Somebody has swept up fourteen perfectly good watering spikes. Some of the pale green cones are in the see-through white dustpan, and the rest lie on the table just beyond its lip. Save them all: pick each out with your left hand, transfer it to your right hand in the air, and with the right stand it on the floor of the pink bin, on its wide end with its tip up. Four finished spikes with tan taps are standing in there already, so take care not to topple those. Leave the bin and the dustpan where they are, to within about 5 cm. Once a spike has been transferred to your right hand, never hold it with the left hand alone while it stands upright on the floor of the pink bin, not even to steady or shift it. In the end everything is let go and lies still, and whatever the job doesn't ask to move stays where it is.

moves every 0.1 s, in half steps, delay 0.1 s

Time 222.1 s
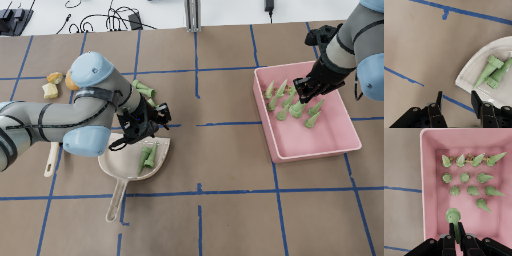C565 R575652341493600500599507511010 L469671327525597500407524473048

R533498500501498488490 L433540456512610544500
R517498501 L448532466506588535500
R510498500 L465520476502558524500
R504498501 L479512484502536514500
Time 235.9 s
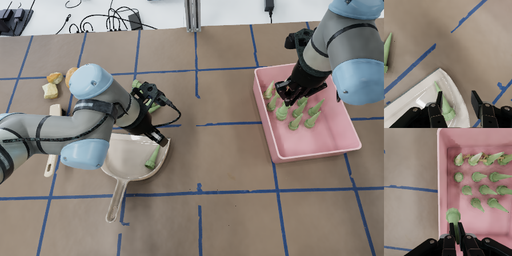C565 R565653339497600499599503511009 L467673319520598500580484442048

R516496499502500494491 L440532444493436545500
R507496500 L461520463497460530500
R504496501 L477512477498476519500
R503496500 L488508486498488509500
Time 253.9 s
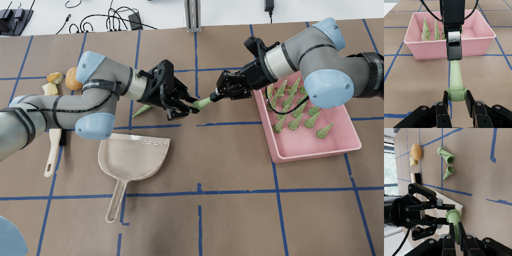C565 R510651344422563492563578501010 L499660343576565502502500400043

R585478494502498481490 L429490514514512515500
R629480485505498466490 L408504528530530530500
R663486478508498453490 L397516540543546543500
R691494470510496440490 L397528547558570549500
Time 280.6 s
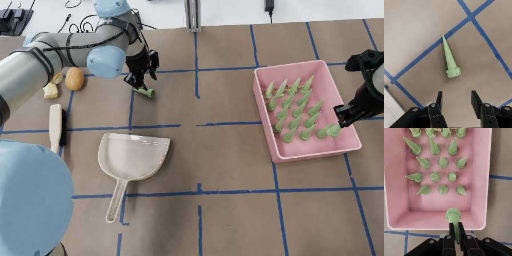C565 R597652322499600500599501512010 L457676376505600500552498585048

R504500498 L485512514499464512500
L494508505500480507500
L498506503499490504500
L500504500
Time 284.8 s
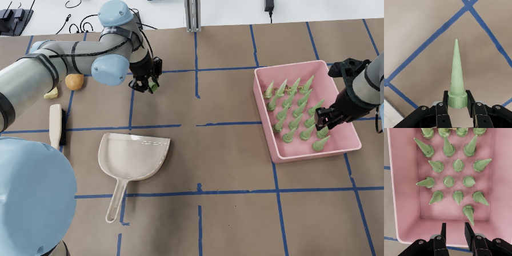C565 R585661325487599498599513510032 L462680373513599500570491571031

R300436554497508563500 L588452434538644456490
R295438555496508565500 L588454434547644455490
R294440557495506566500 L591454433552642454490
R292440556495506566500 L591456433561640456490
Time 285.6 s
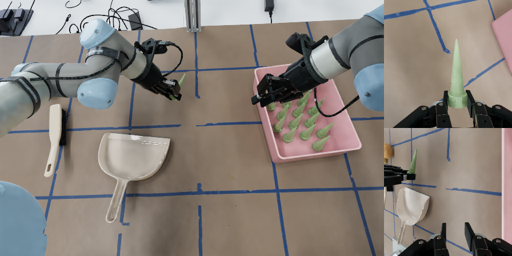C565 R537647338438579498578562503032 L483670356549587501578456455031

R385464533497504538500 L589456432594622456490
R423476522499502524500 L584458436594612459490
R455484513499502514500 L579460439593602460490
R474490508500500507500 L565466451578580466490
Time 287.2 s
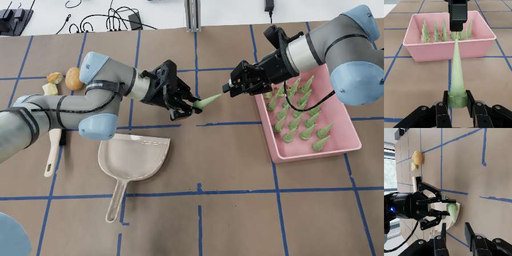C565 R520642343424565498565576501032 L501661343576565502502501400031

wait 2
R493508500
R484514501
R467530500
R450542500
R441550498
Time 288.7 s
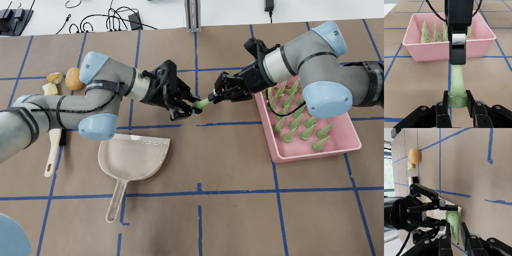C565 R509651343425566498566575501010 L501661343576565502502500400031

R500500500500500500490
R500500500500500500490 L500500500500500500517
R500500500500500500490 L500500500500500500517
R508494499 L490494500500500500517
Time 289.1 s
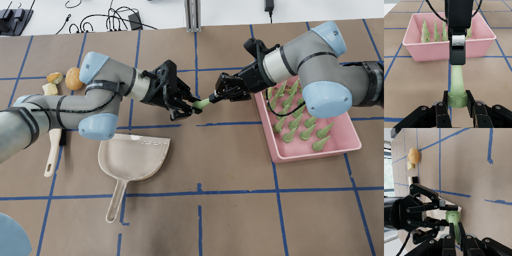C565 R509651343425566498566575501010 L501661343576565502502500400031

R518488499 L478488499499500502517
R549482492502498491490 L441478498499500512515
R579476485503498482490 L408468495500500523500
R620480471505496466490 L360464492499500547500
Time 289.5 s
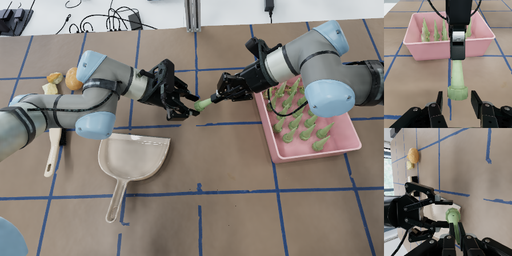C565 R512650343426567498567574501010 L497660343575567501502500400048

R653488458507496455490 L324462487498500569500
R680496445506494442490 L295462482498500589500
R695506435506494436490 L277462479499500604500
R704510429505494431490 L276462478498500609500
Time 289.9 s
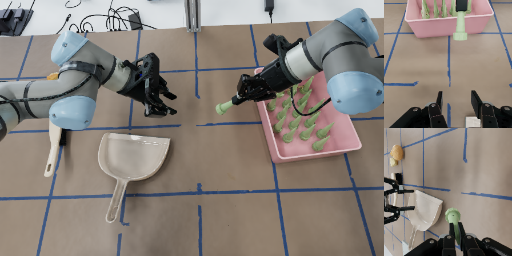C565 R531649338441580498580559504010 L476656341552586501502500400048

R710512428504494428490 L280462479498500609500
R711512427506494426490 L321466482498500589500
R714512426504492425490 L355470486498500572500
R702512430503492430490 L404478490499500547500
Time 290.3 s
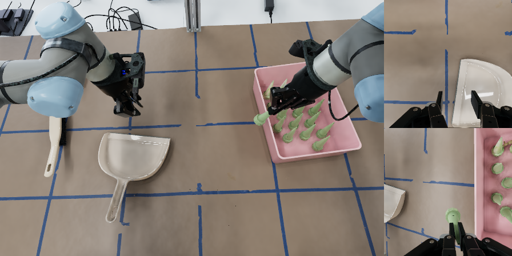C565 R553650330464593499593536507010 L454653339516599500502500400048

R691510434502492434490 L442486494498500529500
R654508446503494447490 L471492495499500514500
R623506458501496458490 L487494498500500507500
R580504470501498473490 L494496498
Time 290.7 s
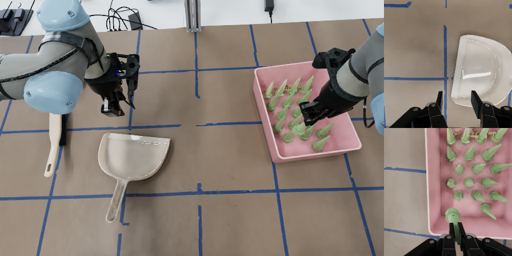C565 R577652322493600499599507511010 L445651339501600500502500400048

R549502482502498484490
R526500489502500491490
R512500494
R505498496
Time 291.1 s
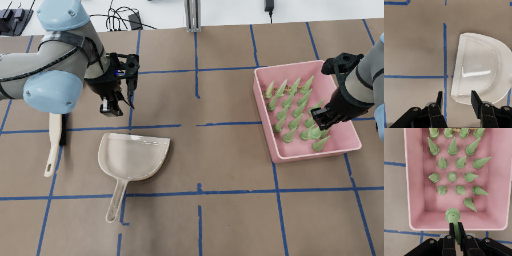C565 R583652320500600500599500511010 L444650339500600500502500400048

hold
hold
hold
hold
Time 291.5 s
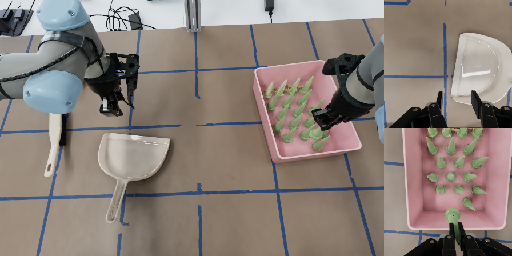C565 R583652320500600500599500511010 L444650338500600500502500400048

hold
R500512500
R499526502
R500556503498500499490
R500584503
R499610502497498498490
R499630502
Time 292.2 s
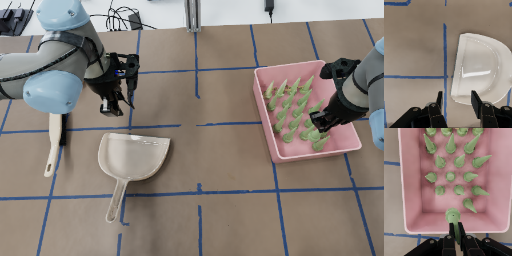C565 R584659320501600500599499511010 L445650339500600500502500400048

R497628500
R498622499
R498598499
R498576499
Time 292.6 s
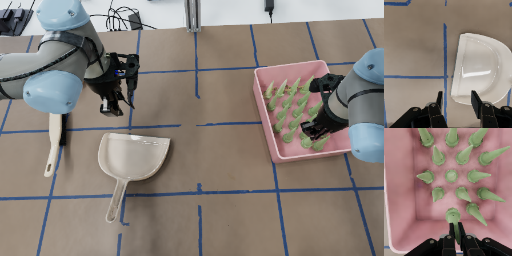C565 R584672320501600499599499511010 L445650339500600500502500400048

R498554499
R498536499
R498524499500500500522
R498516499500500500522
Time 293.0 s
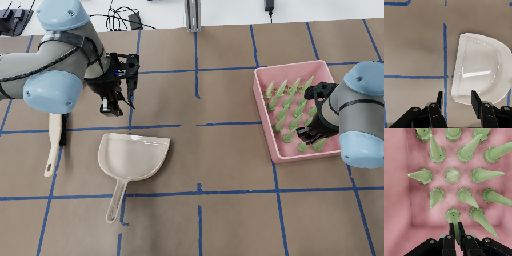C565 R583680320501600499599499511010 L445650339500600500502500400048

R498510499500500500522
R498506499498500499522
R498504499498500499515
hold
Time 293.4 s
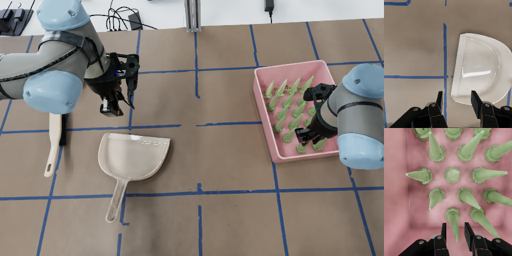C565 R583681320501600499599499511032 L444650339500600500502500400048

hold
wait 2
R500492503
R500484503
R502454501
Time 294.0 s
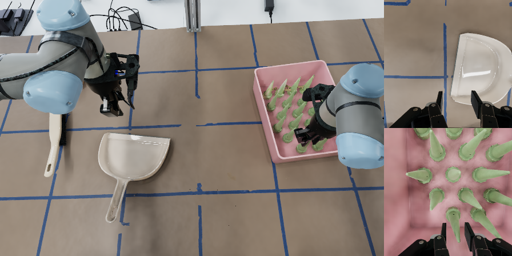C565 R583681320502600498599498511032 L444650339500600500502500400048

R502426501
R502384507
R503350512502500501500
R503334522
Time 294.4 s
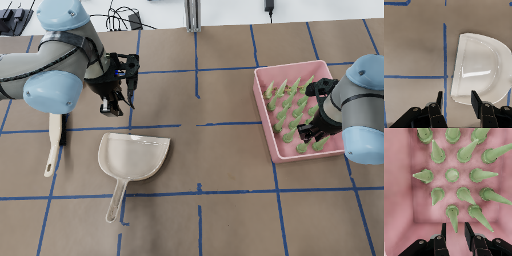C565 R583673320502600498599498511032 L444650339500600500502500400048

R505328529502500504500
R505354529
R507380528
R505420519
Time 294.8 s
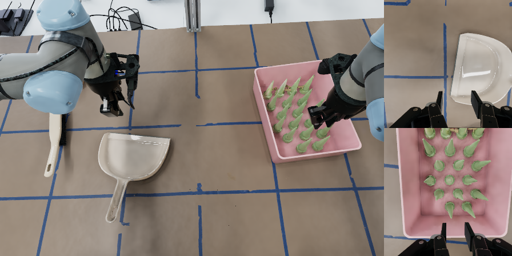C565 R584654324501600499599499511032 L444650339500600500502500400048

R503450512
R502472507
R500486503
R502492501
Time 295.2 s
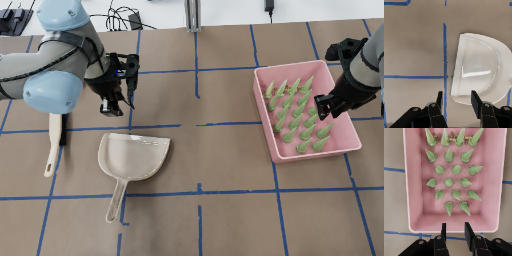C565 R584647325500600499599500511032 L444650339500600500502500400048

R500496500
hold
hold
hold
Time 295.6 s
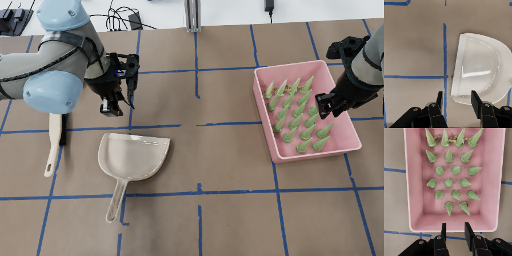C565 R584646326500600499599500511032 L444650339500600500502500400048

hold
hold
hold
hold
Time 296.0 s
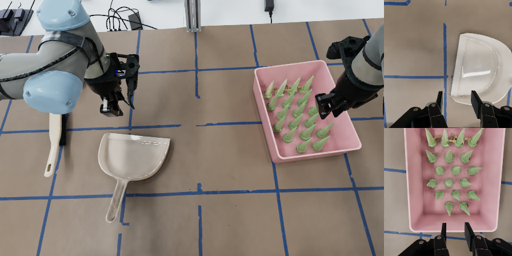C565 R584646326500600499599500511032 L444650339500600500502500400048

hold
hold
hold
hold
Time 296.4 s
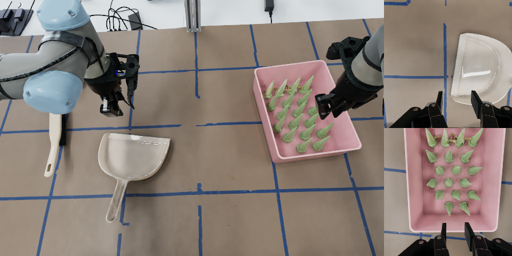C565 R584646326500600499599500511032 L444650339500600500502500400048

hold
hold
hold
hold
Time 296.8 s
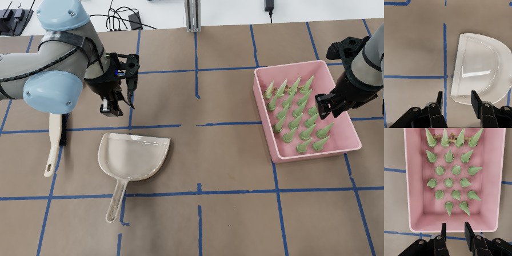C565 R584646326500600499599500511032 L444650339500600500502500400048

done
